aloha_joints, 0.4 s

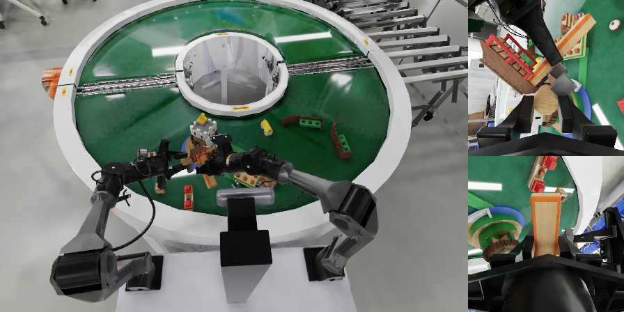R joints 49 96 -76 18 30 17, 270 85 202, 35 63 -69, -48 75 45, 31. L joints 6 70 -43 -71 56 -9, 286 162 221, 49 -74 -45, -49 19 -85, 29. Camera -181 28 920, 57 -4 -82, -5 -100 1
[0.098, 1.229, -0.748, -1.239, 0.973, -0.153, 0.34, 0.855, 1.679, -1.332, 0.316, 0.530, 0.290, 0.37]

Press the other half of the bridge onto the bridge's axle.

[0.078, 1.231, -0.743, -1.248, 0.951, -0.149, 0.00, 0.855, 1.679, -1.332, 0.316, 0.530, 0.290, 0.00]
